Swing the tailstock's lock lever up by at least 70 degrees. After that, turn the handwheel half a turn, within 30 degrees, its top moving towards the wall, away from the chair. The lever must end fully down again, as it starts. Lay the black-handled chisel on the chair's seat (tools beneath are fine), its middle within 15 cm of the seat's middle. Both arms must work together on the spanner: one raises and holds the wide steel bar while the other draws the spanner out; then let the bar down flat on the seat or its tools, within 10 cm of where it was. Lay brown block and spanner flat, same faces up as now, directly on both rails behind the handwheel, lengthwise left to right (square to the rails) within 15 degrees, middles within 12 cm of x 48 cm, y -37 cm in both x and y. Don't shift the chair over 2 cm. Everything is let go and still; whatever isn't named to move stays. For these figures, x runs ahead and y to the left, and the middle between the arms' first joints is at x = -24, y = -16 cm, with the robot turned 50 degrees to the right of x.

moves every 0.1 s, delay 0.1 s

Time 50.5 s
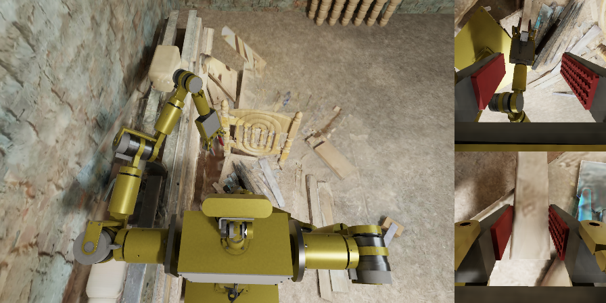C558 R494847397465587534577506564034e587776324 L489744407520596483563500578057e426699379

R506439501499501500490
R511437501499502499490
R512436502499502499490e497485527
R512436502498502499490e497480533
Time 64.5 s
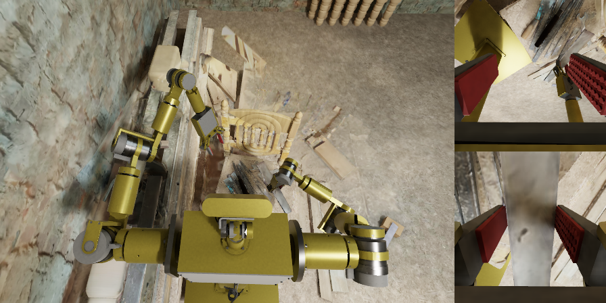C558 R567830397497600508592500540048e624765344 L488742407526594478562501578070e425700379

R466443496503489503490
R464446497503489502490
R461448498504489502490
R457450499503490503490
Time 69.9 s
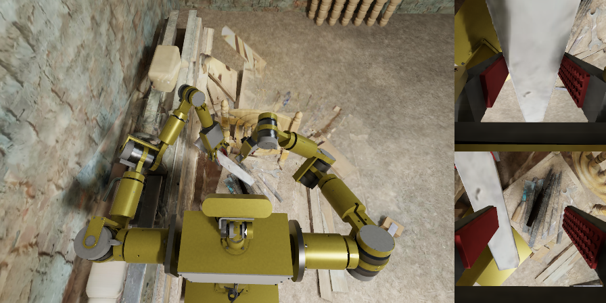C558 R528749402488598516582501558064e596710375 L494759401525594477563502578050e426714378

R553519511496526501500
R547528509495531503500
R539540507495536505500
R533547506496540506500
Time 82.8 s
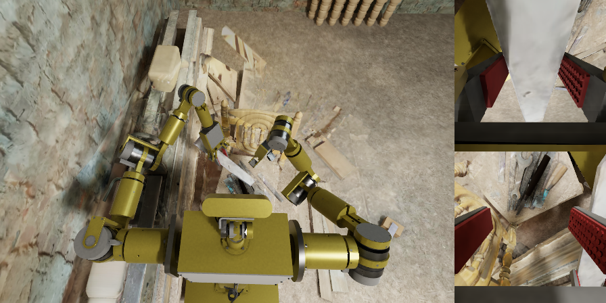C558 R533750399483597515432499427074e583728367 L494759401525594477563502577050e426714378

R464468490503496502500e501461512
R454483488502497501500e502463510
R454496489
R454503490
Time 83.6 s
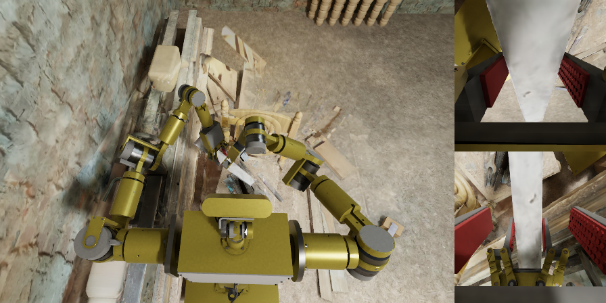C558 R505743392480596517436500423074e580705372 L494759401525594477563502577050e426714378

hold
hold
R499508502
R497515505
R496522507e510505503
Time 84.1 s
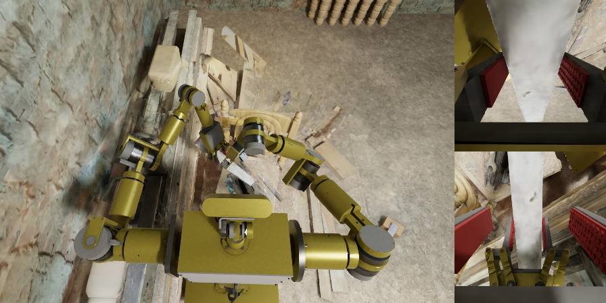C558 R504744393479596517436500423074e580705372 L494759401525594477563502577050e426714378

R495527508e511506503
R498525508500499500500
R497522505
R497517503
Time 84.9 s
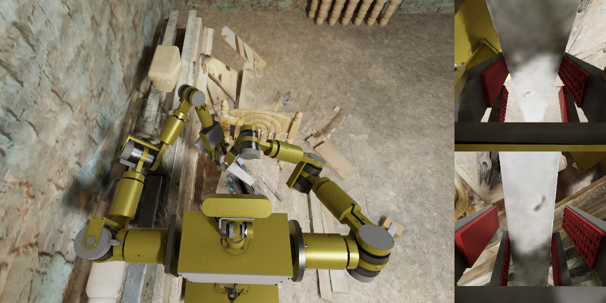C558 R501759397479596517437500423048e584711372 L494759401525594477563502578050e426714378

R500500500500500500483
R500500500500500500483
R500500500500500500483
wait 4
L500500500500500500519
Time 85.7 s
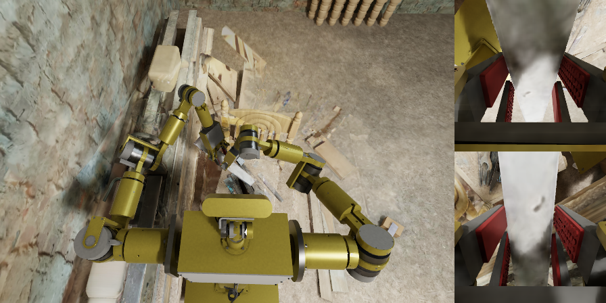C558 R501759397479596517437500423048e584711372 L495759401525594477563502577050e426714378

L500500500500500500519
L500500500500500500517
L500500501500500500506
hold
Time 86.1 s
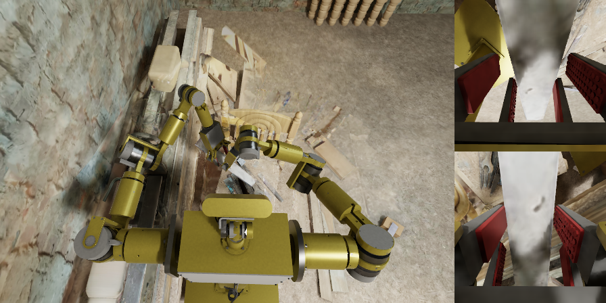C558 R503760397480597516436500423048e584712372 L495759401525594477563501577067e426714378

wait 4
R498508502
R496517503
R505531503500501499490
R513542504499503499490
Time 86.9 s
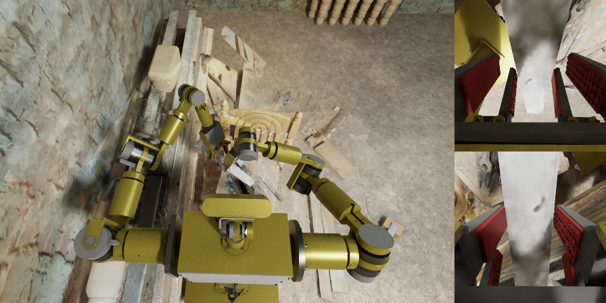C558 R502767398480597517437501423048e586717371 L495759401525594477564501577067e426713378

R531543503498505498490e521542494 L499492501502500502500
R546540501497507498490e528547492 L498485503504500505500
R550538499497508498490 L497475505507500508490
R553538499497508498490 L496468507509499511490
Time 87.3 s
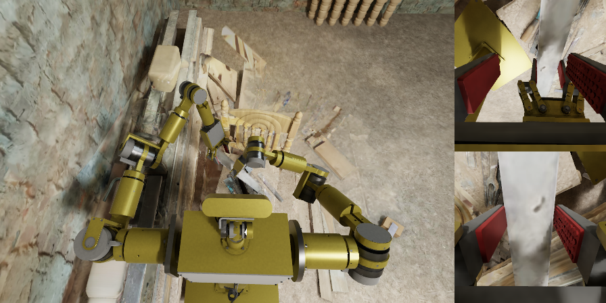C558 R519784398485598515429500429048e596733368 L494752403519597483564501577065e429706378

R553538501497507498490e532543482 L497466508509499511484
R552538500497507497490e526546476 L497465507509500511493
R548541498497509498490 L498474505507500508493
R547543499497509498490 L499482504505500505500
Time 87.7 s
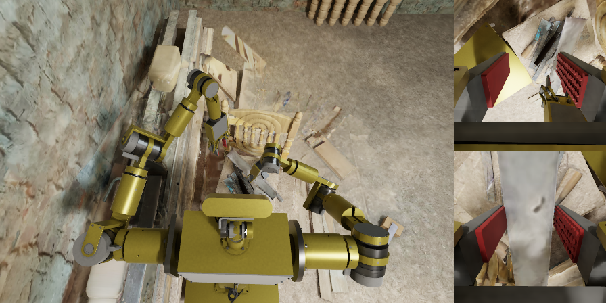C558 R540800398489599513422500438048e609749360 L493739405505600496563500578048e436693376

R544546499497509498490e522536470 L499492502502500503500
R540548499498510498490e515538465 L500497500
R533553497497511499490
R531557498497511498490
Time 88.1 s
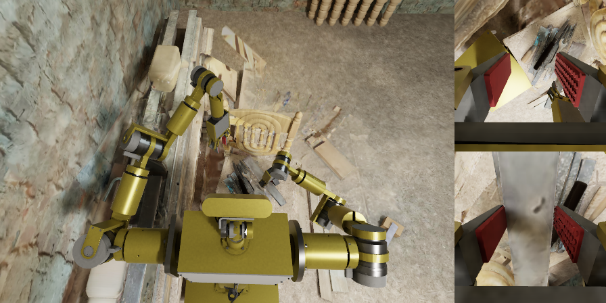C558 R556820398493599511413500450048e617762348 L493737406503600497563501578046e438689375

R529557500497511498490e507524469
R526557500498511499490e501524469
R513545507498509500490
R506535513498505499490
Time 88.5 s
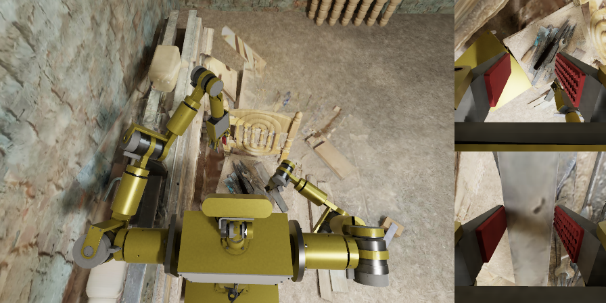C558 R566843399497600509407500464048e619769340 L493737406503600497563501578046e438689375

R497523522
R492517525
R490514525 Le495498502
R491513521e480493510 Le495497502
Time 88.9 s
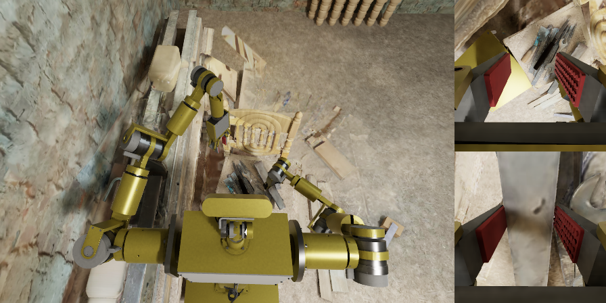C558 R565851408497600508406500465048e615767343 L493737405502600497563501578046e438689375

R495511512e486498504
R497510503
R500506500
hold
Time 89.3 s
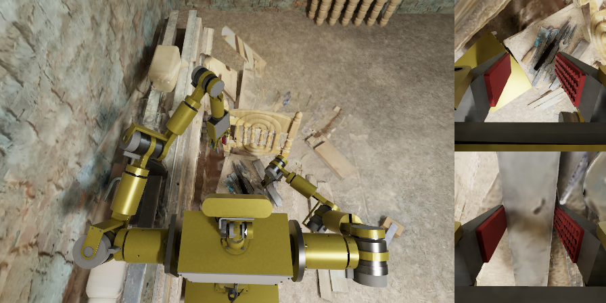C558 R563855412497600509406500466048e611766345 L493737405502600497563501578046e438688375

hold
hold
hold
R500500499500501500514
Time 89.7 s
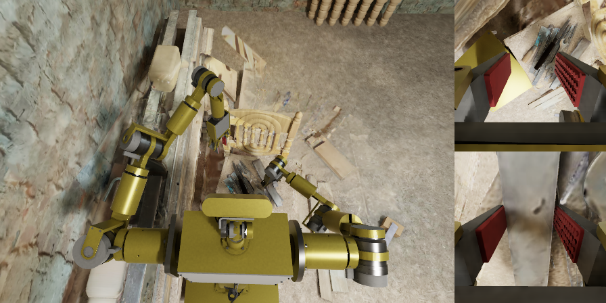C558 R563855412497600509406500466048e611766345 L493737405502600497563501578046e438688375

R500500500500501500514
R500500500500500500512
hold
hold
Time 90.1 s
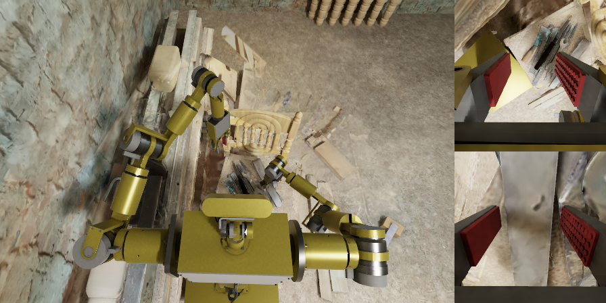C558 R562855412497600509406500466060e611766345 L493737405502600497563501578046e438688375

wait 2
R500494500
R500487500
R495475500500499500500
R491466500499498500500
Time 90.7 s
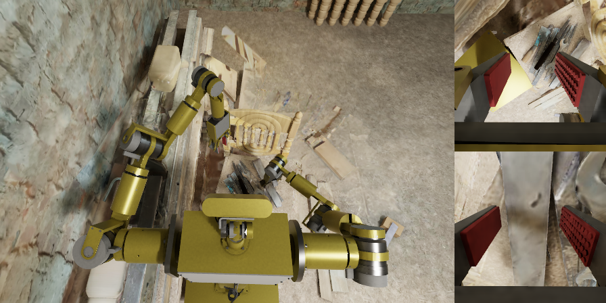C558 R562849412497600509406500465060e609764347 L493737405502600497563501578046e438688375

R473473499496495501489
R456484498494492502489
R455491498495492502485
R461494498495493501495
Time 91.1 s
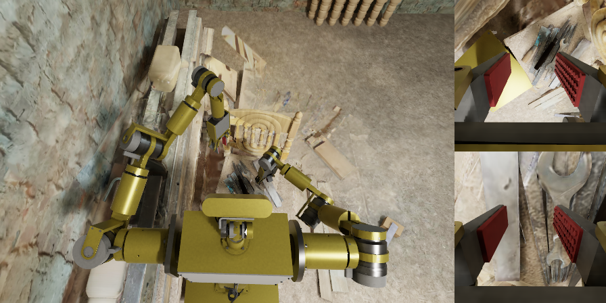C558 R548841412494600501410496457046e601758352 L493737405502600497563501578046e438688375

R474496498496495501494
R483496500498497501500
R493499500e499491507
Re504495505
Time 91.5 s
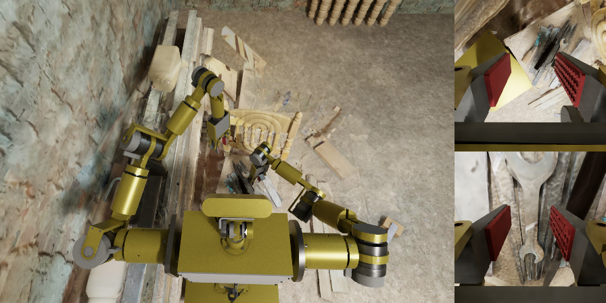C558 R539840411493600497412492452040e594753356 L493737405502600497563501578046e438688375

R502500501
hold
hold
hold
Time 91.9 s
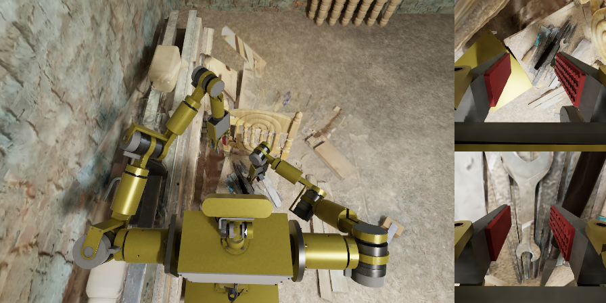C558 R539840411493600497412493452040e594752357 L493737405502600497563501578046e438688375

hold
R500506501
R501513502
R502517502
R502519501
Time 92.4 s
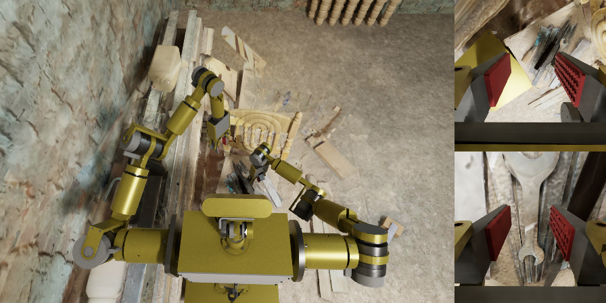C558 R540844412493600497412493453040e594752357 L493737405502600497563501578046e438688375

R500516500
R500513499
R500512499
R500511499
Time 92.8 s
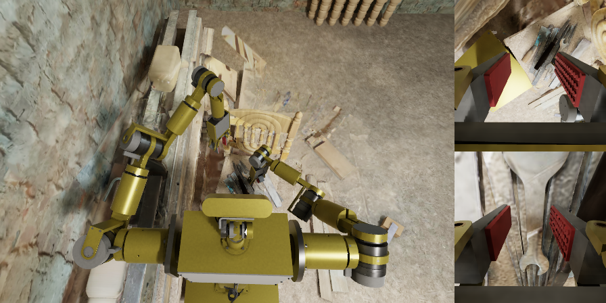C558 R541850413493600498412493453040e593752357 L493737405502600497563501578046e438688375

R499510500e499497503
R499509500e500497503
R501504500
hold
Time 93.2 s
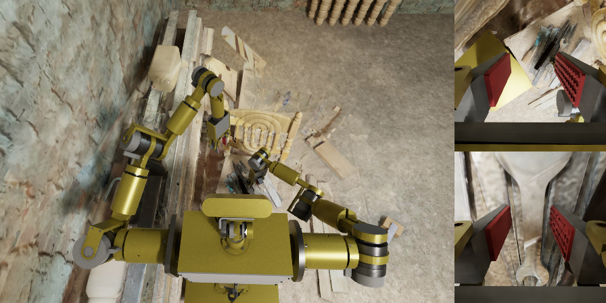C558 R540854412493600497412493453040e592752357 L493737405502600497563501578046e438688375

R500500500500500500460
R500501500500500500460
R500500500500500500472
R500500500500500500478
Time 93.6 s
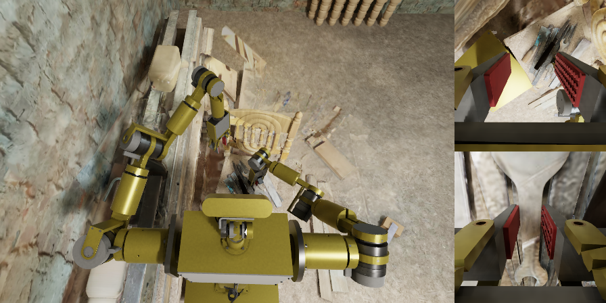C558 R540854412493600497412492452022e592752357 L493737405502600497563501578046e438688375

R500500500500500500478
R500500500500500500478
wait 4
R500492500
R500485500
R498470500
R497459499501499500490
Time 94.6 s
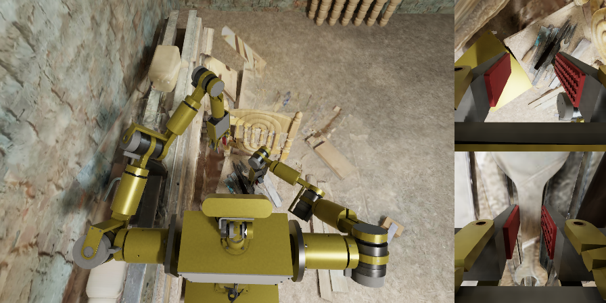C558 R540847411494600497412493453022e594751357 L493737405502600497563501578046e438688375

R490452496503496501490
R485449493504494502490
R479446490505492503490
R475444488506491503490
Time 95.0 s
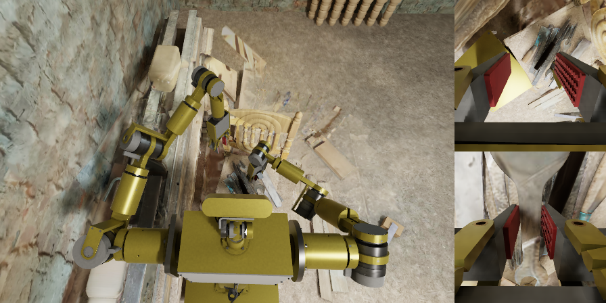C558 R534825408491600501417493445022e596750359 L493737405502600497563501578046e438688375

R473444487506490503490
R473444487506490503490
R474443487506491503490
R473443487506491503490e481485505
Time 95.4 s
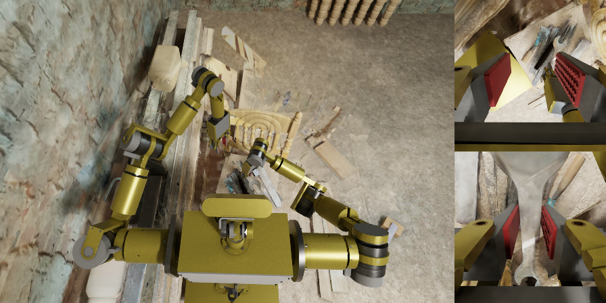C558 R525805404488599507424496435022e593747361 L493737405502600497563501578046e438688375

R473443488506491503490e478480506
R472442488505491503490
R473442490504493502490
R473442492504495502490
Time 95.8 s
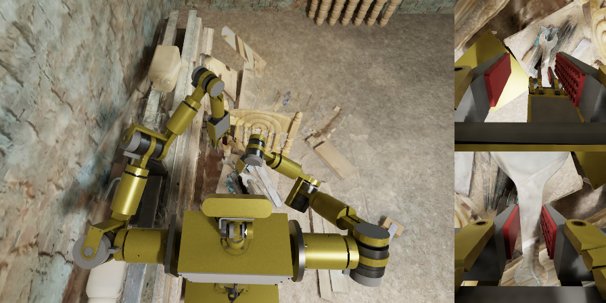C558 R514781399484598513433499425022e585737364 L493737405502600497563501578046e438688375

R476448494502497501490e488450515
R479454496e498441519
R488468501
R493480502
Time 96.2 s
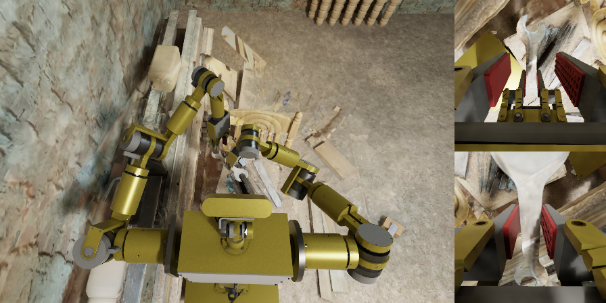C558 R504759397482597515436500423022e579718370 L493737405502600497563501578046e438688375

R497491500
R500497501
hold
hold
